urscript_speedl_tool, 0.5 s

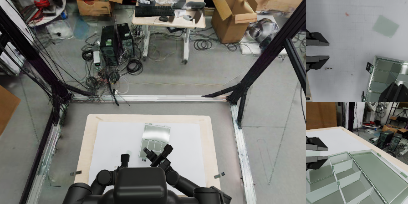R -45 1241 287, -52 60 61, 52 79 -33, 12. L -121 1269 119, 27 96 6, 96 -27 3, 22. Camera 1329, 0 88 47, 100 0 0

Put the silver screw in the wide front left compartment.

speedl(in_tool([0.118, 0.028, -0.022, 0.01, 0.01, 0.15]), a=5) # right
rq_move(224) # right
speedl(in_tool([-0.029, 0.087, 0.048, 0.27, -0.05, 0.02]), a=5) # left
rq_move(198) # left
